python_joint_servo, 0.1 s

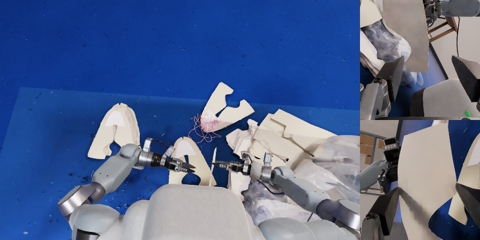R joints -42 33 -48 73 91 -10 -58, 299 -128 209, 18 96 -22, 30 -27 -92, 70. L joints 53 -61 15 -60 -49 23 78, 261 -27 220, -17 -99 0, -44 7 89, 57. Camera 61 27 1447, 33 2 -94, 7 -100 1
right.servo_j([-0.727, 0.571, -0.833, 1.282, 1.596, -0.180, -1.011])
right.gripper.move(0.070)
left.servo_j([0.921, -1.065, 0.268, -1.054, -0.849, 0.402, 1.364])
left.gripper.move(0.057)

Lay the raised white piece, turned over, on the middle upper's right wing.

right.servo_j([-0.735, 0.665, -0.828, 1.168, 1.607, -0.151, -1.144])
right.gripper.move(0.067)
left.servo_j([0.926, -1.065, 0.264, -1.059, -0.849, 0.403, 1.361])
left.gripper.move(0.056)
